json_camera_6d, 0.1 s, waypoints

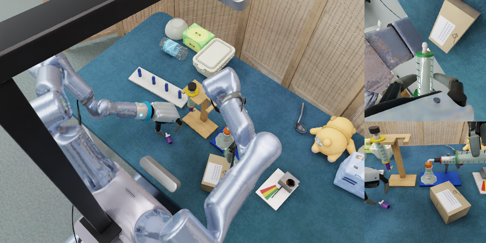R 163 127 1076, -54 74 41, 79 26 56, 29, tips 3 73 131, 5 125 138, -7 87 84, -25 86 81, -44 91 80. L -52 40 1305, 5 74 68, 91 -32 28, 45, tips -1 61 137, 1 128 145, 11 83 87, 29 84 82, 48 90 80. Camera 1196, 0 -51 -86
{"right": {"position": [0.163, 0.127, 1.076], "rotation": [-0.308, -0.620, 0.722, 0.786, 0.262, 0.560], "gripper": 0.029, "thumb": [0.003, 0.073, 0.131], "index": [0.005, 0.125, 0.138], "middle": [-0.007, 0.087, 0.084], "ring": [-0.025, 0.086, 0.081], "little": [-0.044, 0.091, 0.080]}, "left": {"position": [-0.052, 0.040, 1.305], "rotation": [-0.419, -0.599, 0.682, 0.907, -0.315, 0.280], "gripper": 0.045, "thumb": [-0.001, 0.061, 0.137], "index": [0.001, 0.128, 0.145], "middle": [0.011, 0.083, 0.087], "ring": [0.029, 0.084, 0.082], "little": [0.048, 0.090, 0.080]}}

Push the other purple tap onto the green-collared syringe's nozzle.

{"right": {"position": [0.163, 0.127, 1.076], "rotation": [-0.308, -0.615, 0.726, 0.786, 0.266, 0.558], "gripper": 0.000, "thumb": [0.003, 0.073, 0.131], "index": [0.005, 0.125, 0.138], "middle": [-0.007, 0.087, 0.084], "ring": [-0.025, 0.086, 0.081], "little": [-0.044, 0.091, 0.080]}, "left": {"position": [-0.052, 0.045, 1.310], "rotation": [-0.412, -0.619, 0.669, 0.910, -0.313, 0.271], "gripper": 0.052, "thumb": [-0.001, 0.062, 0.137], "index": [0.001, 0.127, 0.145], "middle": [0.011, 0.083, 0.087], "ring": [0.029, 0.084, 0.082], "little": [0.048, 0.090, 0.080]}}
